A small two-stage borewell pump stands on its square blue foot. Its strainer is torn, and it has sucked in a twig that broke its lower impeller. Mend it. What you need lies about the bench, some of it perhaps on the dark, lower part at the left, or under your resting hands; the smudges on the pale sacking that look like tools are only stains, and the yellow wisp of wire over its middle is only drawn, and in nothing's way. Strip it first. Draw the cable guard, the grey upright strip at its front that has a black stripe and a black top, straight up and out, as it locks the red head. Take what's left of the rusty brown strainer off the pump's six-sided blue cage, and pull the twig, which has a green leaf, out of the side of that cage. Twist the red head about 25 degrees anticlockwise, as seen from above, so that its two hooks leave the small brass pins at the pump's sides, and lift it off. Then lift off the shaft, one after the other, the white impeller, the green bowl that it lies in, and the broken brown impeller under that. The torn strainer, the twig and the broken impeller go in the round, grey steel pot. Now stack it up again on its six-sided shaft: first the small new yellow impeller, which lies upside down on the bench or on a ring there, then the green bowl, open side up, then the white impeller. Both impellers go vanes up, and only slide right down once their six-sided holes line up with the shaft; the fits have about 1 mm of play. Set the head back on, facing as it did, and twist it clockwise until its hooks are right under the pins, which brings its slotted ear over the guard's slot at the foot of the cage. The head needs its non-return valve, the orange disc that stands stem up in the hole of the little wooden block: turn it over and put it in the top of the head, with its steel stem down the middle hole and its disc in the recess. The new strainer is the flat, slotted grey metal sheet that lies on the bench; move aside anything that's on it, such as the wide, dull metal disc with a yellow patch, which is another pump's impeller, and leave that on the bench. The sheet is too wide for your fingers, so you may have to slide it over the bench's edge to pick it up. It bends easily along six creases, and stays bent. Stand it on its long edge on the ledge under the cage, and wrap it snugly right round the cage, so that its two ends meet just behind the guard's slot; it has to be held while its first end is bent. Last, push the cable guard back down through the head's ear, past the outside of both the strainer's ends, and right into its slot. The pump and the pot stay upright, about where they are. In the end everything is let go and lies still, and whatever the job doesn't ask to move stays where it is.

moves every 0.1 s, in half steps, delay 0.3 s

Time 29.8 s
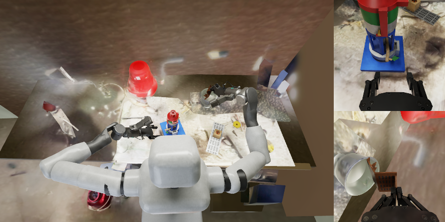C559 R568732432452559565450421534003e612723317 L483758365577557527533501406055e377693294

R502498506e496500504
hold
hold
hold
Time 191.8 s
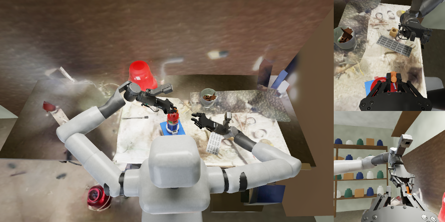C559 R528704362415450514516501599019e629702299 L510710375581558498504492400011e394675325

L495504512503500522490e529478516
L499502510503500522490
L495504512504500528490
L497502510503500524490
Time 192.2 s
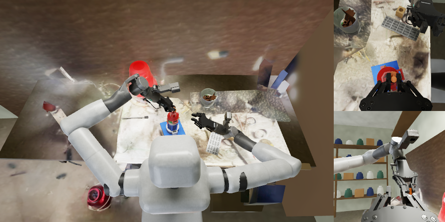C559 R528704362415450514516501599019e629702299 L508712378563578502506497400011e402666329

L498500506503498510490
hold
hold
hold
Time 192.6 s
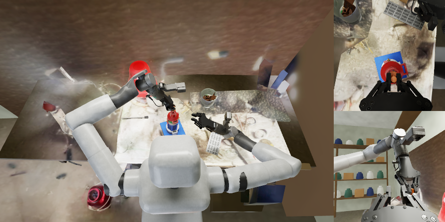C559 R528704362415450514516501599019e629702299 L507713380550587504506500400011e409660332

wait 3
L498506500
L498512500500500496490
L498512498
L498514498
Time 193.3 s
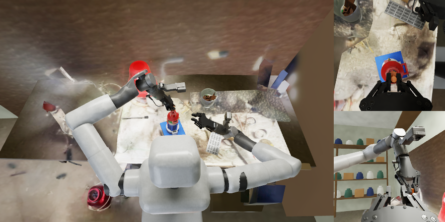C559 R528704362415450514516501599019e629702299 L507713380550587504507501400011e409660332

L502514498500502498490
L500512498
L500512500e498494494
L500516502e500492496
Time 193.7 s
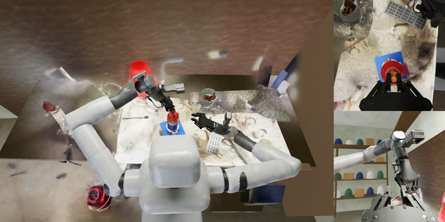C559 R528704362415450514516501599019e629702299 L507715380551586504507501400011e407661331

L498514502
L500512498
L500514498
L500514500
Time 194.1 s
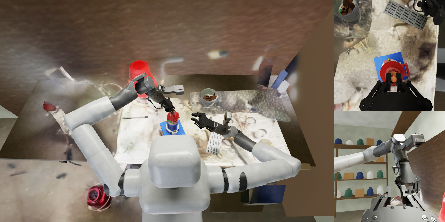C559 R528704362415450514516501599019e629702299 L507718380552585504507500400011e407661331

L500512500
L500512500
L500514500
L498514500
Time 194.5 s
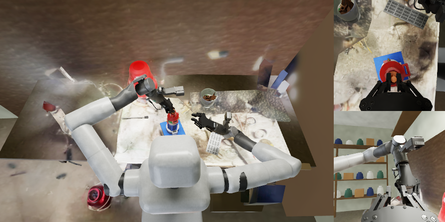C559 R528704362415450514516501599019e629702299 L507720380552585504506500400011e407662331

L498510500
L500506500
hold
hold
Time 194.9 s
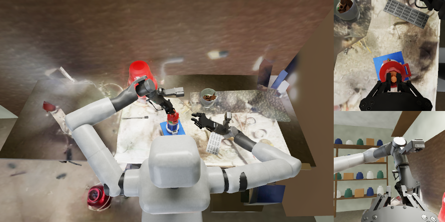C559 R528704362415450514516501599019e629702299 L507722380552585504506500400011e407663332

hold
L500502500500500500514
L500502500500500500514
L500500500500500500511
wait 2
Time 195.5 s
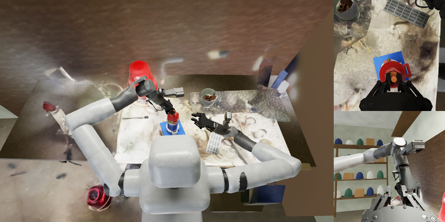C559 R528704362415450514516501599019e629702299 L507722380552585504507500400012e407663332

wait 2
L486476499
L472452500
L452474505504494492500
L440512503505490484500
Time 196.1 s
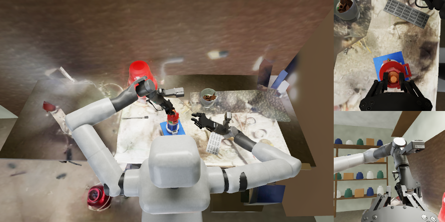C559 R528704362415450514516501599019e629702299 L507722380552585503506500400023e406663331

L436534495503490482500
L440542495501490482477
L442546497501490482477
L442548495501490484488
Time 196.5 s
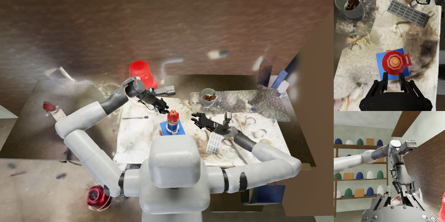C559 R528704362415450514516501599019e629702299 L497719380558581508510502401023e397666324

L464530496501494490500
L468534496501494490500
L462546498503492486500
L450560497501490484500
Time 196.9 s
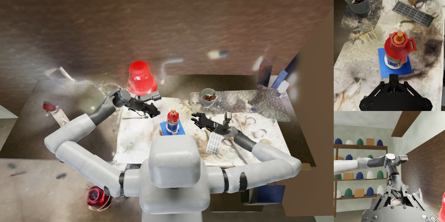C559 R528704362415450514516501599019e629702299 L486727380566574513517502401000e386675313

L468538496499494490500
L470540498499494490500
L466548500503492486500
L458562496501490486500
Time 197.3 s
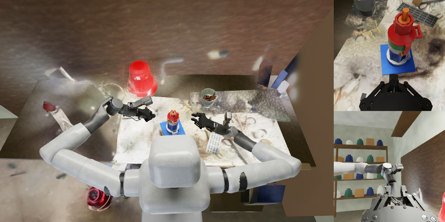C559 R528704362415450514516501599019e629702299 L479735380572567518522502402000e380681305

L470542498499494490500e490526472
L476534497500494492500
L478530499501494490500
L476532499500494492500
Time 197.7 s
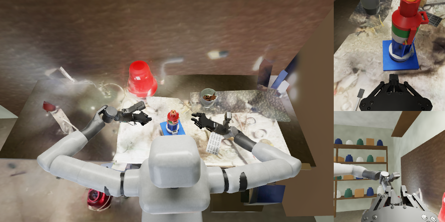C559 R528704362415450514516501599019e629702299 L473744379577559523527502404000e378686298

L480526501500496494500
L484520501
L486518499500498498500
L490516499500498496500
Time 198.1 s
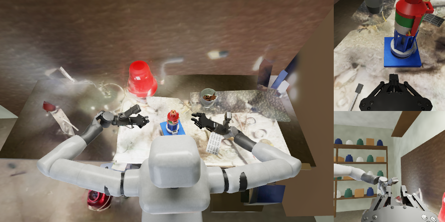C559 R528704362415450514516501599019e629702299 L469749379580554526530501405000e377689295

L490516501502496496500
L488514501
L488514499500498498500
L492508500
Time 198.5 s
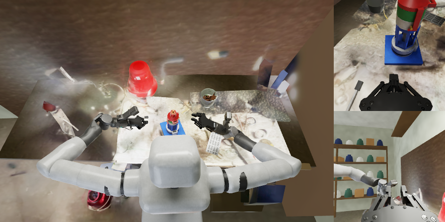C559 R528704362415450514516501599019e629702299 L467752379581552527531501405000e377689294

L496506500
hold
hold
hold
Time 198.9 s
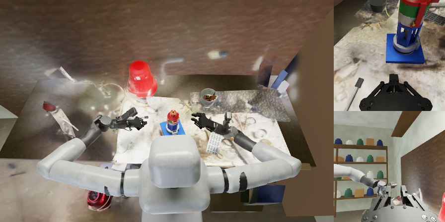C559 R528704362415450514516501599019e629702299 L465754379581550529533501405000e376690294

hold
R498506500500498496500e500500500
R492522500501494488500e498500504
R486546503501490476500e499500510
R482570507500488464500e497498514
R487594513498486454500e495498518
R497614524495488446500e493498522
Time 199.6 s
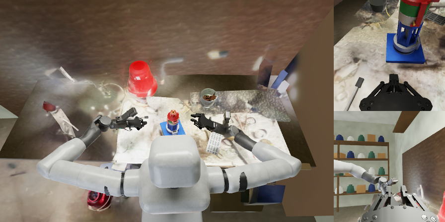C559 R527707363411456512513500599019e628702300 L465755379581550529533501406000e376690294

R514630535495490438500e491496527
R537640548494494432500e492494529
R561644561492500428500e492492529
R588638571490506424500e492490529
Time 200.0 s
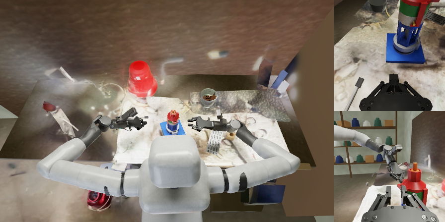C559 R525730365400491503503500600019e627701303 L465755379581550529533501405000e376690294

R612626578490512424500e492486529
R631604581492518428500e491484527
R642582578494522434500e491484523
R644558574495524440500e493484520
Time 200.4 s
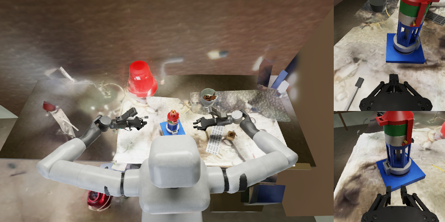C559 R541760378411545503506506600019e626700309 L465755379581550529533501405000e376690294

R636538565495524448500e493486520
R615520552498522458500e493486516
R588508537498516470500e497488510
R551500523501510482500e496494506
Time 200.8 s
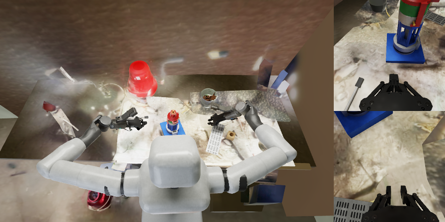C559 R567776391439578510523505597019e624697313 L465755379581550529533501405000e376690294

R519498509500504494500e500498502
hold
hold
hold
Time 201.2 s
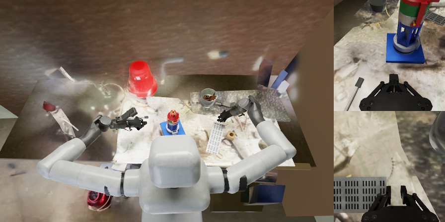C559 R586779399460590516535499594019e623695316 L465755379581550529533501405000e376690294

hold
hold
hold
hold
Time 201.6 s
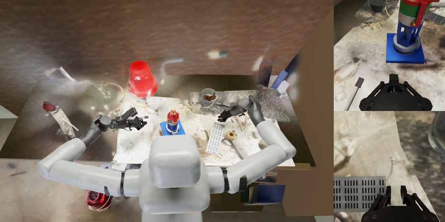C559 R586779399460591516536499593019e623695316 L465755379581550529533501405000e376690294

R500504500500500500481
R500506498500500500481
R500510496500500500491
R498510496
R498508496
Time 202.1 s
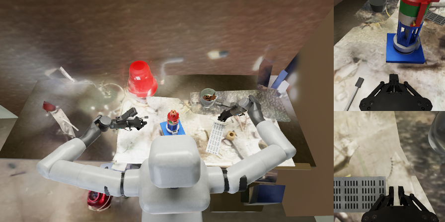C559 R586779399460590516535499594010e623695316 L465755379581550529533501405000e376690294

R498508496
R498510496
R498512496
R498512496
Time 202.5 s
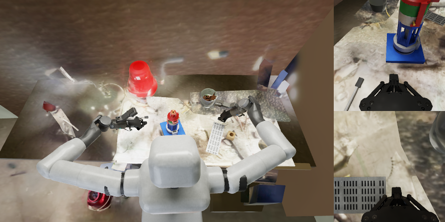C559 R586780399460590516535499594000e623695316 L465755379581550529533501405000e376690294

R498508496
R498508498
R498510498
R500508496
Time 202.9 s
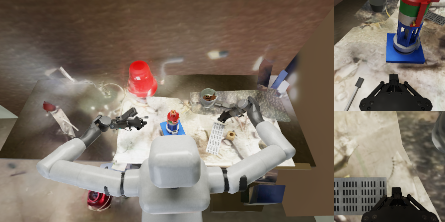C559 R586782399460590516535499594000e623696316 L465755379581550529533501405000e376690294

R502506498
R500506498
R500508498
R500508498
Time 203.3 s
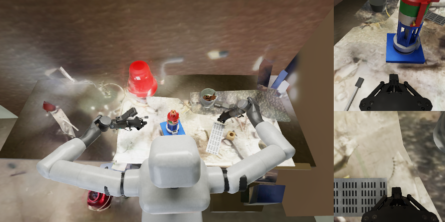C559 R586783399460590516535499594000e623696316 L465755379581550529533501405000e376690294

R500508498
R500508498
R500508498
R500506500
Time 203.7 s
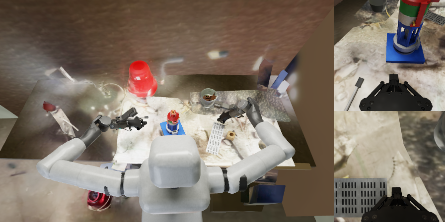C559 R586784399460590516535499594000e623696316 L465755379581550529533501405000e376690294

R500506500
R500508498
R500508498
R500508498
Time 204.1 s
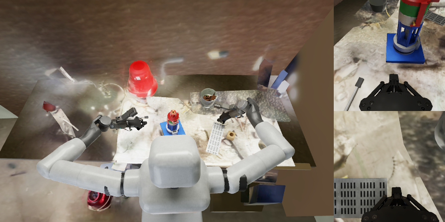C559 R586784399460590516535499594000e623697316 L465755379581550529533501405000e376690294

R500508498
R500500500
hold
hold
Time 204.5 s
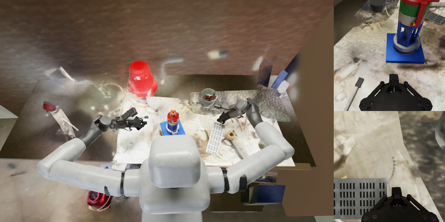C559 R586785399460590516535499594000e623697317 L465755379581550529533501405000e376690294

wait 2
R497502490
R495502480
R489502475500496500500
R484502473500492500500
R483502473500492500500
R485502475500492500500
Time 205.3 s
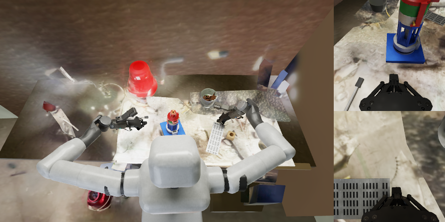C559 R585785397460590516535499594000e623696315 L465755379581550529533501405000e376690294

R485502475500492498500
R484502473500492500500
R487502479500494500500
R489502479502494500500
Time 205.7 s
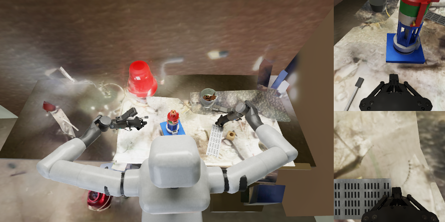C559 R582785392459590513530499595000e624696313 L465755379581550529533501405000e376690294

R487502475502492500500
R486504471500492500500
R489502477500494500500
R489502477500494500500
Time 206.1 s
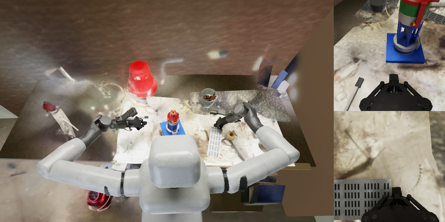C559 R578785388459590512525499597000e626695311 L465755379581550529533501405000e376690294

R486502473500492500500
R486502471500492500500
R489502475500492500500
R489504475500492500500
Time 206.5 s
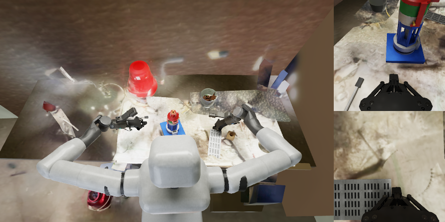C559 R576785384459590510521499598000e626695309 L465755379581550529533501405000e376690294

R488502473500492500500
R488502471500492500500
R491502474500494500500
R490502472500494500500
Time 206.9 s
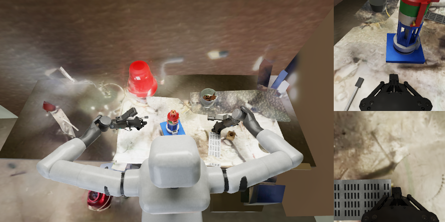C559 R573785378458590507514499599000e627694307 L465755379581550529533501405000e376690294

R488502471500492500500
R488502469500492500500
R491502474500494500500
R491496478500492500500
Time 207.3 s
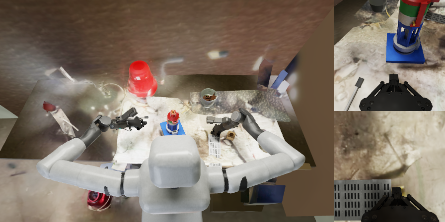C559 R572785374458591506510499599000e628694305 L465755379581550529533501405000e376690294

R491488478500492500500
R501460478
R513436481
R525412479502500500540
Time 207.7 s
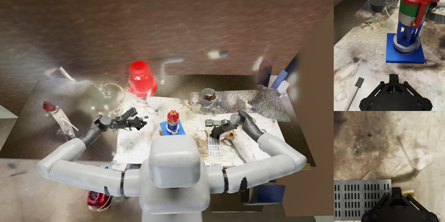C559 R569785368458591503504499600000e629693302 L465755379581550529533501405000e376690294

R528400468502500500540
R517436483502500500540
R504478498502500500540
R500498500500500500530
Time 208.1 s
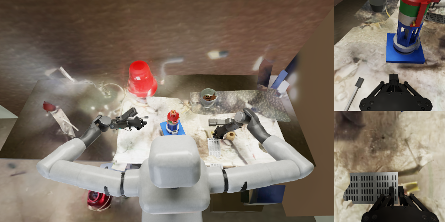C559 R573771363458591501503500600019e631690295 L465755379581550529533501405000e376690294

R500500500502500500516
hold
hold
hold
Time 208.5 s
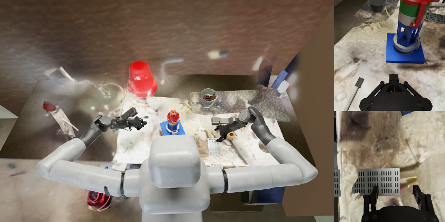C559 R574765362458591502503499600070e632689291 L465755379581550529533501405000e376690294

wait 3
R498502494498500502500e500500500
R495508482492502504500e500500496
R490514462485508511500e502500492
R487522445477512515500e501500484
R484526431469516518500e501500480
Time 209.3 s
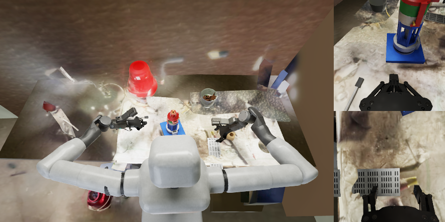C559 R574766361457590502503500600071e632689290 L465755379581550529533501405000e376690294

R478524419463520522500e503498476
R477520409459526524500e502496470
R477516405455530526500e502492464
R473508405451534529500e500490464
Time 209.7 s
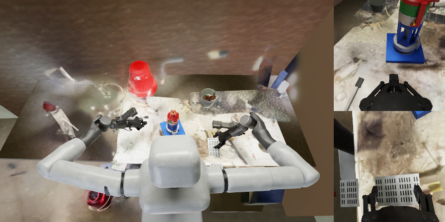C559 R570769349446584491511518598071e632689287 L465755379581550529533501405000e376690294

R473500409450538531500e500488462
R475492417448542531500e498484460
R480488427447548529500e496480460
R487484439447550527500e496476460
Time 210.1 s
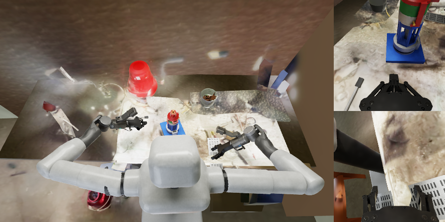C559 R564771333429568482523547585071e632688281 L465755379581550529533501405000e376690294

R493482448445552527500e494474464
R502482460447554527500e492472466
R512488469449556523500e490468468
R525492479451558519500e490464470
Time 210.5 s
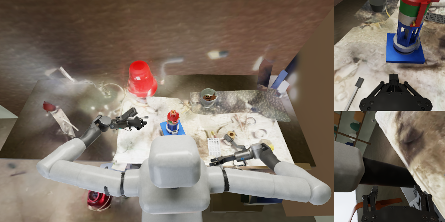C559 R559766318409541491532583546071e631683272 L465755379581550529533501405000e376690294

R533498482453558517500e488464473
R541502484457556514500e489464477
R547506485460552510500e487464481
R551508485464550508500e487466483
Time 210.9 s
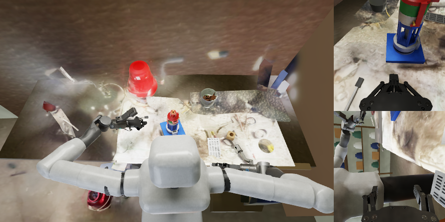C559 R561763314405527515528596506071e630677266 L465755379581550529533501405000e376690294

R553510483468546506500e487468487
R551512481472540504500e489472489
R547510483476536503500e490476493
R539508484482530503500e492480494
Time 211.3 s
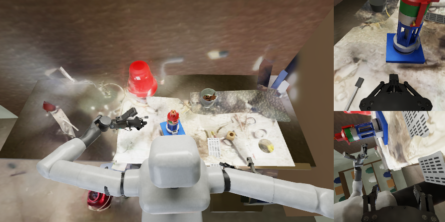C559 R572763312416528547513594467071e627670261 L465755379581550529533501405000e376690294

R529506486486520501500e494486496
R518504491492512500500e496490498
R506502496e498496500
hold
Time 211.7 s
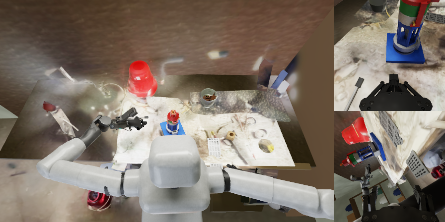C559 R580765310428534560502588453071e625665260 L465755379581550529533501405000e376690294

hold
hold
hold
R500510502
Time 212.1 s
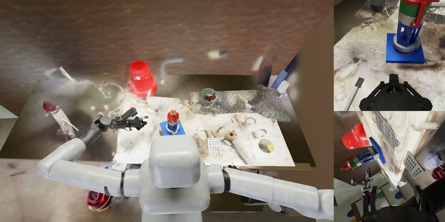C559 R583766309431536562500586450071e625665260 L465755379581550529533501405000e376690294

R498522504
R498530504
R498532502e518528539
R498530502e518528541
R496532500
R500530502
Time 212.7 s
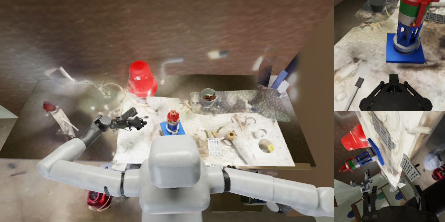C559 R582769309431536563500586450071e627668262 L465755379581550529533501405000e376690294

R500526500
R492518506
R487512513
R485510515
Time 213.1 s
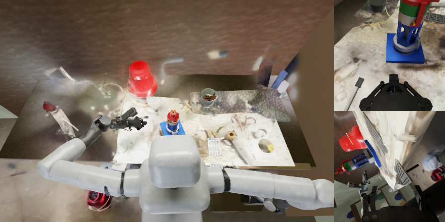C559 R582775310431536563499586450071e630674269 L465755379581550529533501405000e376690294

R485508515
R487506513
R487506513e503508518
R489506513e503508518
